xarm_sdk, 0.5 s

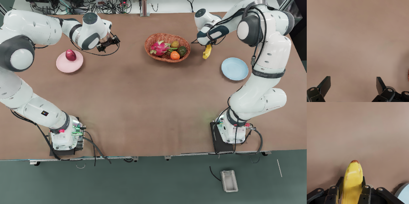R 583 -482 49, 1 -44 -90, -27 -87 42, 34. L 487 236 172, 26 -7 -96, 40 -90 17, 85. Camera -301 -8 1137, 37 -2 -93, -4 -100 1
right.set_servo_cartesian([582.7, -482.3, 48.9, 155.0, -7.2, -14.0])
right.set_gripper_position(339)
left.set_servo_cartesian([486.8, 236.4, 171.7, 169.7, -12.0, 26.1])
left.set_gripper_position(850)

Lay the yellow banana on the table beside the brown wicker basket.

right.set_servo_cartesian([598.9, -481.4, 30.8, 154.4, -9.6, -13.5])
right.set_gripper_position(4)
left.set_servo_cartesian([483.0, 65.7, 161.9, 165.7, -18.8, 15.4])
